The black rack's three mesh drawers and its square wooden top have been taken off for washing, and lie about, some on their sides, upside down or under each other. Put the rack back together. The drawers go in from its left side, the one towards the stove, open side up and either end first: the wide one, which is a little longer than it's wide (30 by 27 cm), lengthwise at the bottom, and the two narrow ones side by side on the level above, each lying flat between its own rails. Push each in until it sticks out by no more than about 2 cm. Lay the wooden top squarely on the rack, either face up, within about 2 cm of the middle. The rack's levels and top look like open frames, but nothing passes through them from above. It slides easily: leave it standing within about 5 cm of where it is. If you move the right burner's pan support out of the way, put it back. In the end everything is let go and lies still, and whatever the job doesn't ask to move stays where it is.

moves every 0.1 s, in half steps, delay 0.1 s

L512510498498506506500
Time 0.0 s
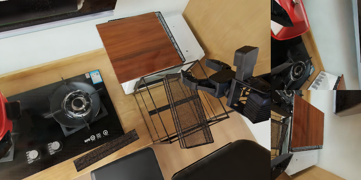C567 R565626330463558572588499547103e654624257 L405661276503558581600503495104e474655191

L521520496494512508500
L551548491490524519500e518488427
L573568485486536529500e525480400
L593594465484544532492
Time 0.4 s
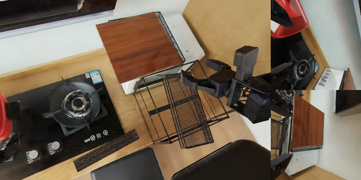C567 R565626330463558572588499547103e654624257 L414668275506563577596517478104e478652180

L597602461490546533492
L600610449498544521487e525450389
L599606440503544512491e500440392
L592604417506546500487
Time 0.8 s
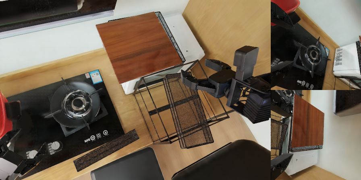C567 R565626330463558572588499547103e654624257 L431683270516564575580536452093e482647164

L591596413510548487491
L579584405505548467492e417472486
L578572403499552452500e393488522
L555558410487546449500
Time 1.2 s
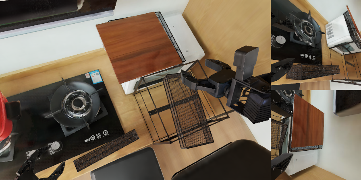C567 R565626330463558572588499547103e654624257 L451700253553552567563529428082e473640156

L541540433480536446500
L525522461483524463500
L512514481490514478500e454496533
L505504493496506490500e468492515
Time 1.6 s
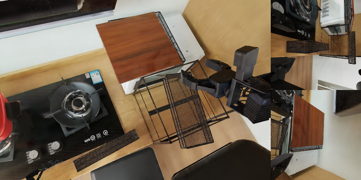C567 R565626330463558572588499547103e654624257 L460707240581536547550502413080e459641165

L500506494496504498500
hold
hold
hold
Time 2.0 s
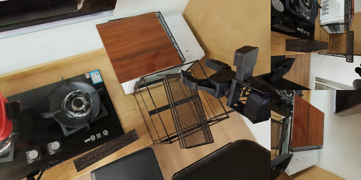C567 R565626330463558572588499547103e654624257 L461707239583534545548499412080e456641167

hold
L515504506
L529510514
L549518523500500500493
L561522530500500500493e510502496
L554518525500500500490e505502498
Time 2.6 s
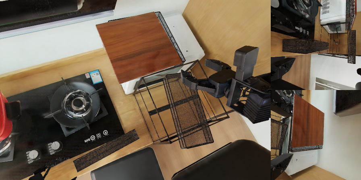C567 R565626330463558572588499547103e654624257 L469710245582534546549500413076e458641167

L542516513498504499493
L520508509
L508502506
hold
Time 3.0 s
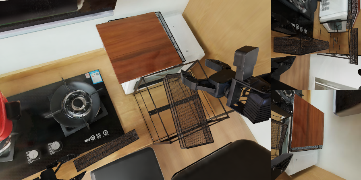C567 R565626330463558572588499547103e654624257 L474712246583534544547499412069e459642167

hold
hold
L500502500500498500460
L502502501500500500460
L500502500500500500460
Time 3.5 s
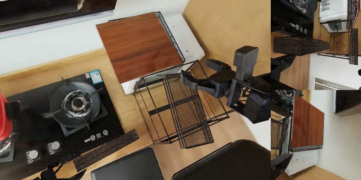C567 R565626330463558572588499547103e654624257 L474712246583534545548499412049e459642167

L500502500500500500460
L504496495508500506460
L506490492515500511460
L513470484528500525490
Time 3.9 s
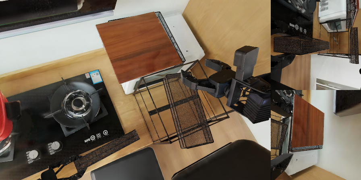C567 R565626330463558572588499547103e654624257 L475712246581535546547506412049e461641164

L522450479542502539490
L528434486535498545490
L525426502528492547490
L520418526518484545490
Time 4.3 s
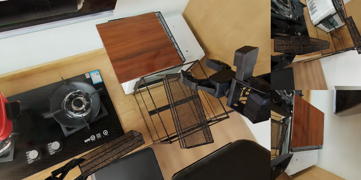C567 R565626330463558572588499547103e654624257 L479700245567547557539543419049e473636152

L515422546508478543490
L510426554513482542490
L505432554520488541490e561470474
L498452547530500537490e507476479
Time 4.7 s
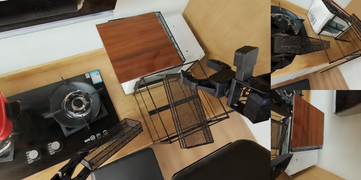C567 R565626330463558572588499547103e654624257 L480687256541559569533561428049e490631144

L501472529535514534490
L490494518537520531490
L482500516541524526490e445512512
L482502512543528522490e430514516
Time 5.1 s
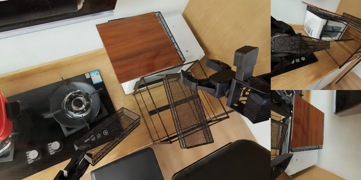C567 R565626330463558572588499547103e654624257 L479684260538547580507585447049e487632145

L488502502542532520490
L496498500544532510490
L501490498545534502490
L510486491544538493490e405498529
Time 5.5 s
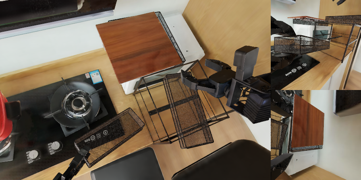C567 R565626330463558572588499547103e654624257 L480686258553528580491596472049e477635150

L520484483543542486490e384482527
L529496473531538487490e407484526
L522498479521528491490e439492526
L512498492509514495490
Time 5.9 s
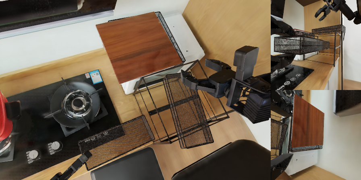C567 R565626330463558572588499547103e654624257 L484684254573502568495600501049e461635155

L504496502
L499496502
L500496500
L502496501
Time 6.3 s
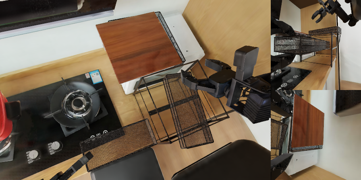C567 R565626330463558572588499547103e654624257 L484684254574501567496600502049e459635157

L502496501
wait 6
L516500504500498500490
L532502507501496498490
L550504515
L562508522
L574506529
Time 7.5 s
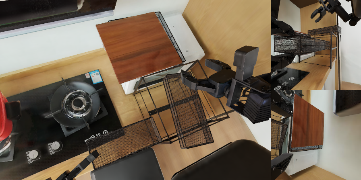C567 R565626330463558572588499547103e654624257 L492684256573501568497600502049e464637156

L579506533
L590508538
L599512544
L603510544e541520515
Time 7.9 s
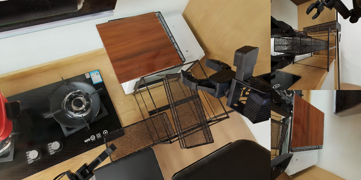C567 R565626330463558572588499547103e654624257 L509687263573501568496600502049e473641158

L602510545e532516516
L605510540
L606510543
L603508544
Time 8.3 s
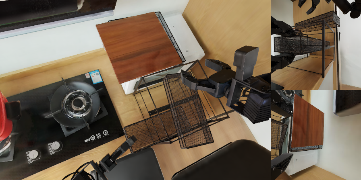C567 R565626330463558572588499547103e654624257 L532690273573501568496600502049e482646163

L599508544502498496490e520518530
L573508533e496512524
L551512513
L523510508500500500528
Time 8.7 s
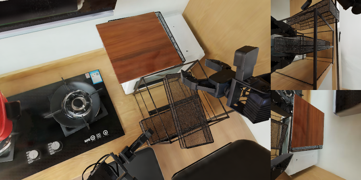C567 R565626330463558572588499547103e654624257 L547691279573499568498600503049e486649167

L508504506501500498528e482502507
L501504503500500500524e476502505
L500512496498502504510
L499510497
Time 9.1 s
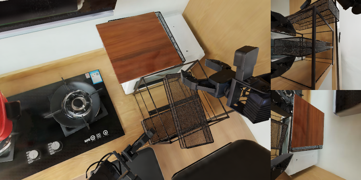C567 R565626330463558572588499547103e654624257 L549691280573498568499600504075e484649169

L498508499
L498506499
hold
hold
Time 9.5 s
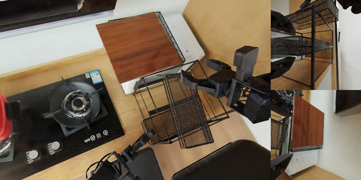C567 R565626330463558572588499547103e654624257 L548692280573498568499600504075e484649168

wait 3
L482500492
L465500485
L453500482
L456498481e457488488
L474482489e465488485
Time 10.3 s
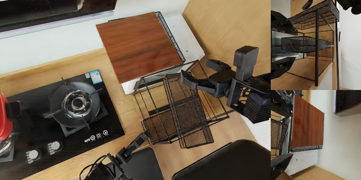C567 R565626330463558572588499547103e654624257 L540692277572499569499600503075e479648166

L495468491
L513456499
L520456504
L538470514
